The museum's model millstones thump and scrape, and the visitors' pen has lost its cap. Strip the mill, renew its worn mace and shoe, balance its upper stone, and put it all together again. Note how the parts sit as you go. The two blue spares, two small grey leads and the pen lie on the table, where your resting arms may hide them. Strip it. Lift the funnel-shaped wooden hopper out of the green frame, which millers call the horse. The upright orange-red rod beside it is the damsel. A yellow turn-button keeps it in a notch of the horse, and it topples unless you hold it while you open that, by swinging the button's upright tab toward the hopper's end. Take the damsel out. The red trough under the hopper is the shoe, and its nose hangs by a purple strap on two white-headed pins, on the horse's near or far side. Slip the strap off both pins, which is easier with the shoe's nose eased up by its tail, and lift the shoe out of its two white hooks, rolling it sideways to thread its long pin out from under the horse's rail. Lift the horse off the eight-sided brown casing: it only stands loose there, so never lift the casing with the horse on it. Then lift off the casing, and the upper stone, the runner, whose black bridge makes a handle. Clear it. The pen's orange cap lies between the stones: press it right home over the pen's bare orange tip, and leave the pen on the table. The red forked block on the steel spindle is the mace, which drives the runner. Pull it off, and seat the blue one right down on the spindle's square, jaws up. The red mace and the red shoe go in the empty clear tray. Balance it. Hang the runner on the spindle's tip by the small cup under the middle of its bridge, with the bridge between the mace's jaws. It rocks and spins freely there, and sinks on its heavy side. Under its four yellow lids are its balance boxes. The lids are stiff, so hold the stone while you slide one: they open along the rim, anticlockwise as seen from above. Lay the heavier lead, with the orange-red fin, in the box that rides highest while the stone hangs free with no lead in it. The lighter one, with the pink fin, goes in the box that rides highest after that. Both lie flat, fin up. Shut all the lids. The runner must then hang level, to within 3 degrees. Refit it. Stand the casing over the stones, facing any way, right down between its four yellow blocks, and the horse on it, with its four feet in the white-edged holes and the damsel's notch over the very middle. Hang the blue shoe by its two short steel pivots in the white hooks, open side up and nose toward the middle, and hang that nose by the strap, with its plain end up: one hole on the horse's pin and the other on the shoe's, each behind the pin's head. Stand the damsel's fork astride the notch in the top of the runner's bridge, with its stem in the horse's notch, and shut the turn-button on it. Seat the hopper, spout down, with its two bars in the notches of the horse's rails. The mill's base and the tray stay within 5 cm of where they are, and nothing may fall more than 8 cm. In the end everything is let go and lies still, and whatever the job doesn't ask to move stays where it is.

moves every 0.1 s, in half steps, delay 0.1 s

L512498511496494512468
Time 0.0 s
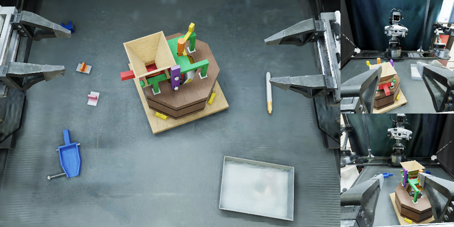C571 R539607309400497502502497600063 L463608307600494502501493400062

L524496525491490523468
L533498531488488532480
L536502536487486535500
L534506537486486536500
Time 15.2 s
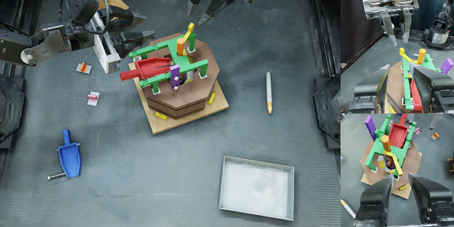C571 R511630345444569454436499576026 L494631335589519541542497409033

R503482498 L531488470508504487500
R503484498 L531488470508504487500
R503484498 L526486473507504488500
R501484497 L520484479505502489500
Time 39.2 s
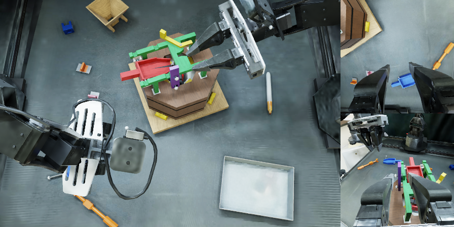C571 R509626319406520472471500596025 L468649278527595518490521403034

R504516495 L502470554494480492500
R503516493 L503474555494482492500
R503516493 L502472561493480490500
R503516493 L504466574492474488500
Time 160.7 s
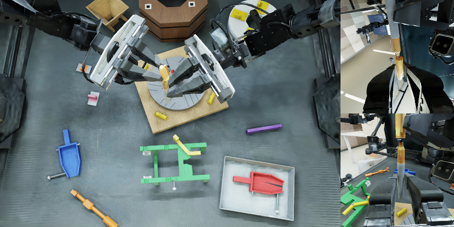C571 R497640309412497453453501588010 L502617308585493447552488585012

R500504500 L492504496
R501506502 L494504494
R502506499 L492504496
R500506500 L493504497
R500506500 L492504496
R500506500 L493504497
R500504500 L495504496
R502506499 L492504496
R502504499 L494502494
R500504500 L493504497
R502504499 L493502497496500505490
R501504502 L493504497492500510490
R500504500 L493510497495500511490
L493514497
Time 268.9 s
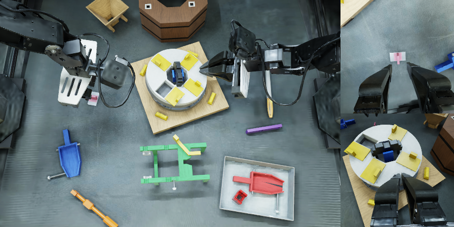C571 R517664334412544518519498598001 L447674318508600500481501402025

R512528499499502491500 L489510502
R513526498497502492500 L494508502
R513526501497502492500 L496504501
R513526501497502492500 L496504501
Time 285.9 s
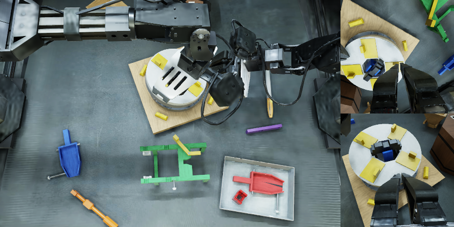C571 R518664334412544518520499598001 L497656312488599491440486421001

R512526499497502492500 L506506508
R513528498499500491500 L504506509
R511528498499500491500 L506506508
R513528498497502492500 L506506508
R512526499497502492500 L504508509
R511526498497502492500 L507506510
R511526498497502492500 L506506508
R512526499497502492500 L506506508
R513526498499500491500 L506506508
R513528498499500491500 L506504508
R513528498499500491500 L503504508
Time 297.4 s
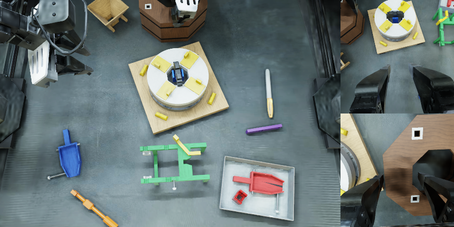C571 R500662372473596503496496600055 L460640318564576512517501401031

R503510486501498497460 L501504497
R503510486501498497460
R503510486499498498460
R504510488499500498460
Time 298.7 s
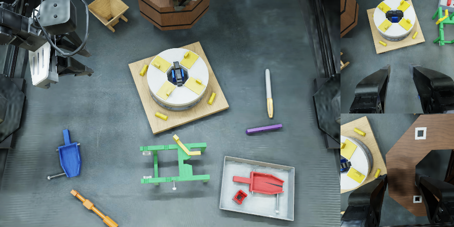C571 R501642368474597502494496600047 L460640318563577512516502401031

R503352447502494503490
R508388432502492503490
R509424417502490503490
R512452413501490502490
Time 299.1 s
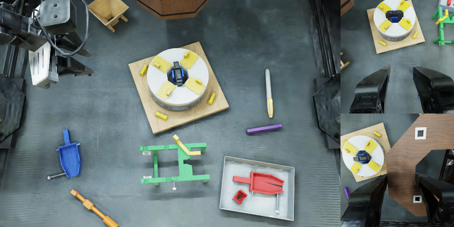C571 R502622360474597501490496599047 L460640318563577512516502401031

R514484409502490499490
R515508411502490499490
R515520411503488501490
R511514437501492502490
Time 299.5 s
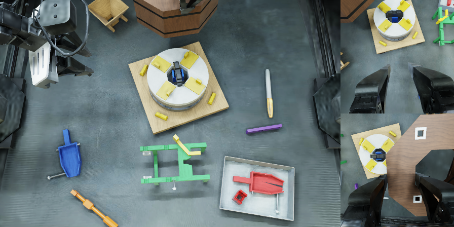C571 R503621346474597500485496599047 L460640318563577512516502401031

R512518439501494502490
R513524433500494500490
R513528419501490502490
R510518436501492502490
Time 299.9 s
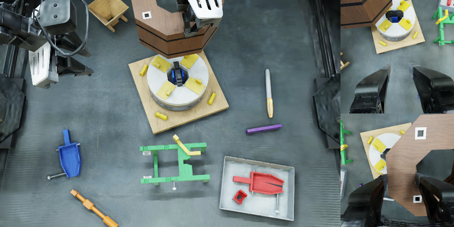C571 R505625336474597499481496598047 L460640318563577512516502401031

R512520435501492502490
R515524432502492499490
R514530421503490501490
R511522437501492502490
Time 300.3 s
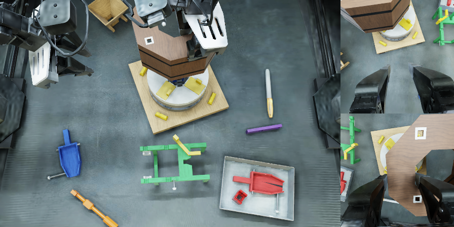C571 R506629325474597498476496597047 L460640318563577512516502401031

R509534446501492502490
R511550455
R511550459500496500490
R509552467
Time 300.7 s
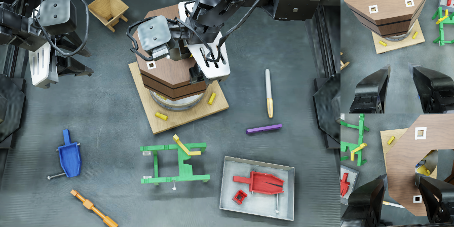C571 R507636316474596497473496596047 L460640318563577512516502401031

R506554484
R504556492
R504542492
R506540494
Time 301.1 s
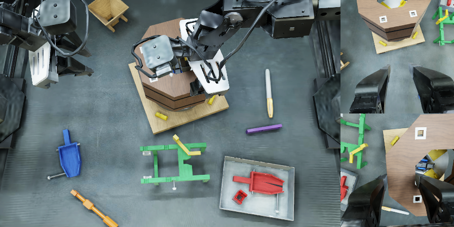C571 R508644314473596497472496596047 L460640318563577512516502401031

R504538492
R504538492
R504534492
R506534494
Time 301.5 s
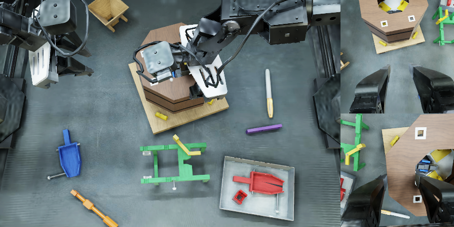C571 R508648314472596497473496596047 L460640318563577512516502401031

R506532494
R506532491
R504530492
R506524494
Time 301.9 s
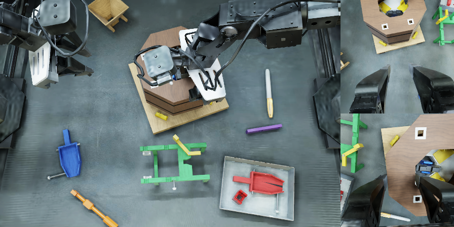C571 R507651314472596497472496596047 L460640318563577512516502401031

R507518493
R506514491
R506514494
R507512493
R506514491
R507512493
R506512491
R507512493
R506512491
R504512492
R507512493
R506512491
R506512491
R507512493
R507512493
R507512493
R506510494
R506512494
R506510494
R506510491
R506510494
R506510494
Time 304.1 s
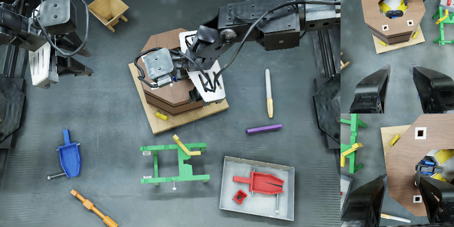C571 R508653314473596496472496596047 L460640318563577512516502401031

R506510494
R504508492
R504508492
R504508492
R503508493
R504508495
R502508496
R503506498
R502506496
R504508495 L509506474
R502506496 L519512446498500501500
R502504496502496499490 L528516426499504503500
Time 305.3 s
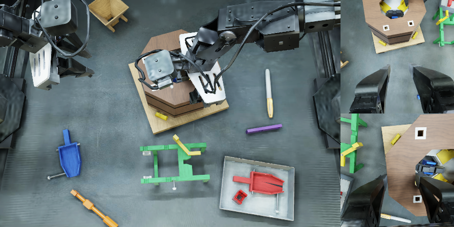C571 R508653314473596496472496596047 L461641316563577512518501402031

R504506495 L530520422501506504500
R503506493 L532520428502506503500
R504508495 L532520428502506503500
R504508495 L526510449503506501500
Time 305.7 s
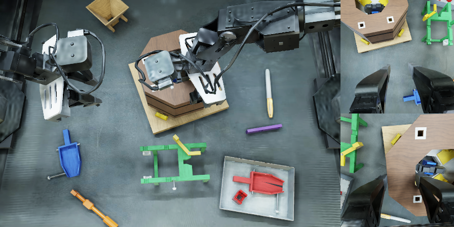C571 R508653314473596496471496596047 L464647302559580510516500401031

R502512496 L530508451501504502500
R502518496 L537512444501504502500
R504522495 L539518433501504504500
R504518495 L531508448
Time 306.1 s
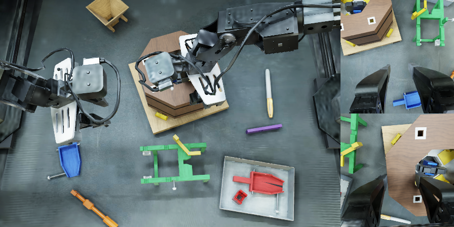C571 R508655314473596496471496596047 L468651292557582509514501401031

R502514496 L536508452498504501500
R504510495 L544512451498502501500
R504512495 L552516441499504503500
R503510498 L540508452
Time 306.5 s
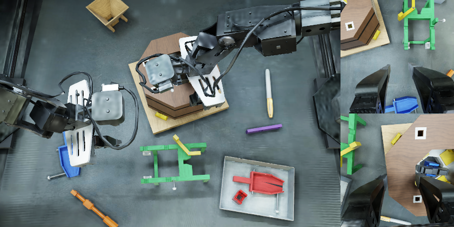C571 R508656313473596497471495596047 L474656284554584508513501401031

R504510495 L542506455500502500500
R504512495 L552508451498502501500
R504512495 L557512448499502503500
R504510495 L544506458
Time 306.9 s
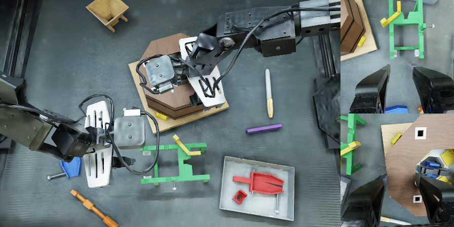C571 R508657313473596497471495596047 L481660275551586507511502401031

R504510495 L538500463497502499500
R505510497 L536498467497502499500
R505510497 L532500469
R504510495 L530496473499504498500
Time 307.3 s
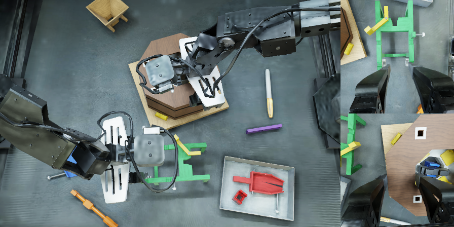C571 R508657313473596497471495596047 L487664269549587506510501401031

R504510495 L525492476
R504510495 L521488481
R504508495 L519486482499502498500
R505510497 L519486485
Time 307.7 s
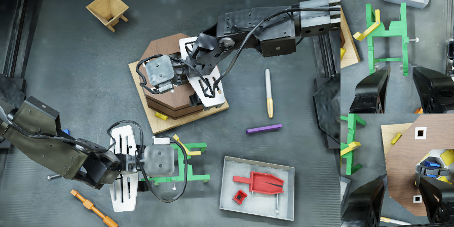C571 R508657313473596497471495596047 L490666266548588506509502400031

R504510495 L518486483
R505510497 L516486484
R505510497 L514484488
R504510495 L509482492
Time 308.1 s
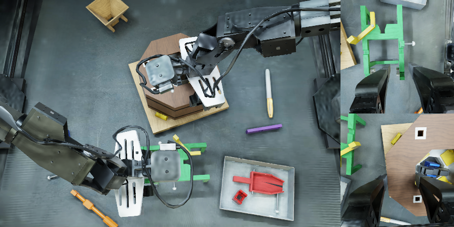C571 R508657313473596497471495596047 L492667264547588506509502400031

R505510497 L508480494
R504510495 L508480494
R503508498 L508480494
R505510497 L508478497
R505510497 L507478496
R505510497 L507478496
R504508495 L507478496
R505510497 L507478496
R504510495 L508478497
R505510497 L507478496
R505510497 L507480496
R505510497 L505480497
R507510496 L506482498
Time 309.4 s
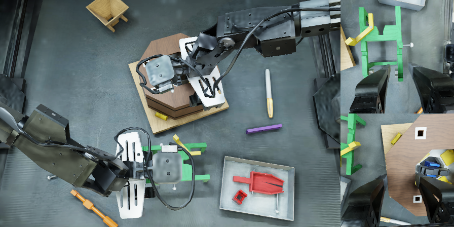C571 R508657313473596497471495596047 L492667264547588506509502400031

R505510497 L503484498
R505510497 L503484498
R504510495 L503484498
R504510495 L503484498
R503508498 L503484498
R504508495 L504484499
R505510497 L504490499
R504510495 L503496501
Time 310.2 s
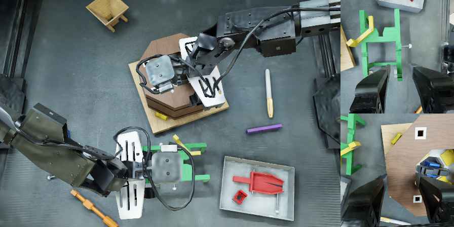C571 R508657313473596497471495596047 L493665263548587505509501400031

R505510497 L503496501
R505510497
R505510497
R504510495499498496514 L507526503499502503500
R504510495501498497509 L513552506501502504500
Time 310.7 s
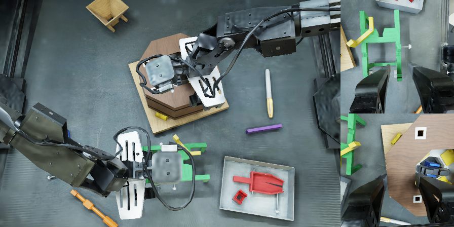C571 R508657313473596497471495596047 L493665263549587505508501400031

R504510495501498497507 L519558507
R504506495 L519554511
R504508495 L514534510
R504506495 L508522509
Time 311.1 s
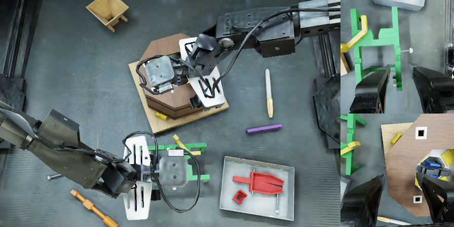C571 R508657313473596497471495596055 L495672263548588504507501400031

R506476501500500500500 L504514507501498502468
R510448508498500501500 L502510506501498502468
R507440507 L500510507501498502482
R525440512499508513470 L502510506499498503492
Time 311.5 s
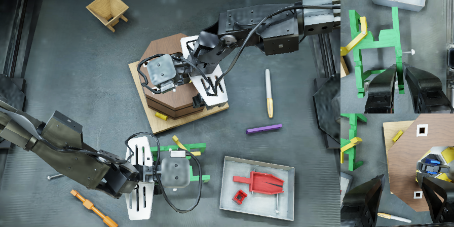C571 R510654313475597496470496595055 L496673263548588504506501400009

R547446517498516518470 L503510508499496503492
R545464513498514516482 L501510509499496503492
R550474514497518521500 L500512507
R560482515498524526500 L500512507
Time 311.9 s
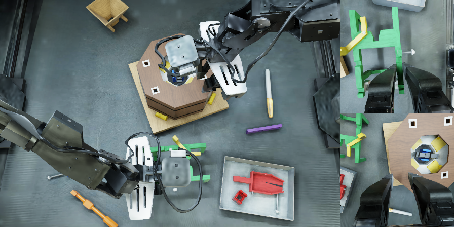C571 R516645315465594497476494597026 L496672262548588504507501400009

R571476520497528531500 L500508507
R575478519497528531500 L500512507
R573480519497528531500 L501482509
R569484517498526530500 L501450509501500502492
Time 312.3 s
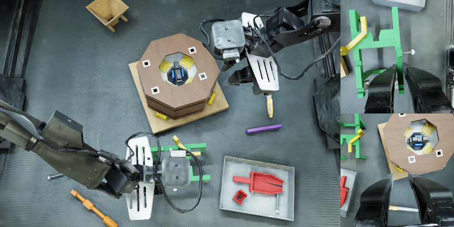C571 R527640317448585502492493599026 L496672262547588504507501400009

R550494514499518520500 L503446508
R545496513499516517500 L504432514
R546498515497518517500 L503428519499496498492
R549494516498520518500 L502420525499494498492
